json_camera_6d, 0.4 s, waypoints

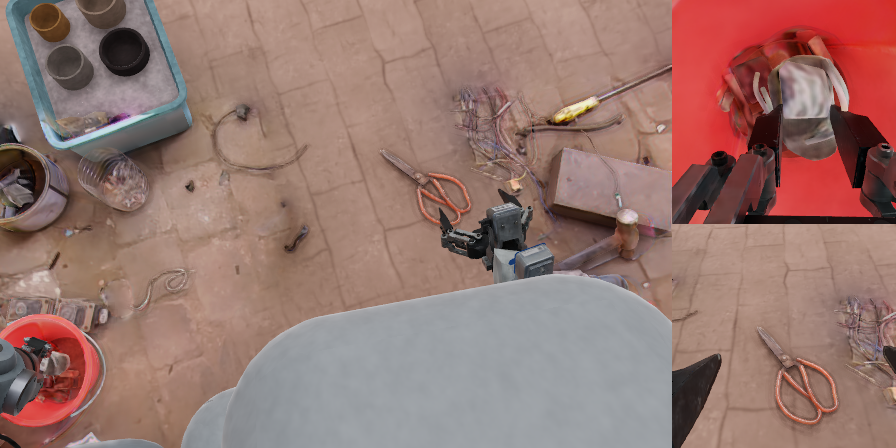R 215 -40 988, -24 -64 73, 95 -29 5, 101. L -506 240 1054, -20 15 97, 34 -92 21, 30. Camera 1189, 0 -21 -98
{"right": {"position": [0.215, -0.040, 0.988], "rotation": [-0.181, -0.710, -0.681, 0.955, -0.292, 0.051], "gripper": 0.101}, "left": {"position": [-0.506, 0.240, 1.054], "rotation": [-0.918, -0.374, -0.135, 0.341, -0.915, 0.214], "gripper": 0.030}}

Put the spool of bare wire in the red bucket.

{"right": {"position": [0.215, -0.040, 0.988], "rotation": [-0.181, -0.710, -0.681, 0.955, -0.292, 0.051], "gripper": 0.101}, "left": {"position": [-0.505, 0.245, 1.071], "rotation": [-0.918, -0.373, -0.135, 0.340, -0.915, 0.215], "gripper": 0.000}}
